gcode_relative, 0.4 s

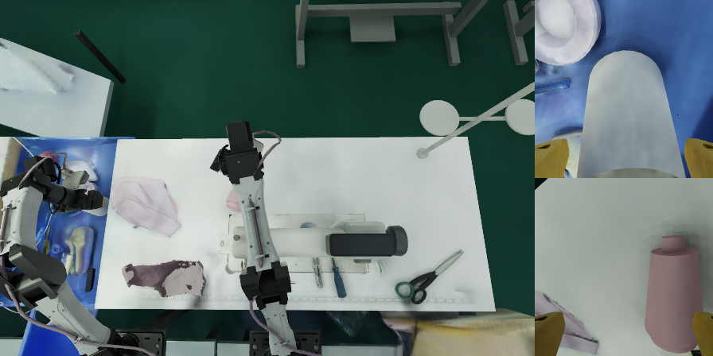R 494 -88 127, 14 29 -95, -41 -85 -32, 84. L 419 426 -8, -9 -3 -100, 9 -100 2, 73. Camera 296 -202 928, 22 3 -98, 0 -100 -3

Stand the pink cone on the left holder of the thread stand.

T1 G91 G1 X-25.4 Y-9.3 Z-33.1 A-7.6 B4.9 C2.7 S94.0
T2 G91 G1 X-3.1 Y-0.4 Z41.4 A0.2 B-1.9 C-0.4 S73.7
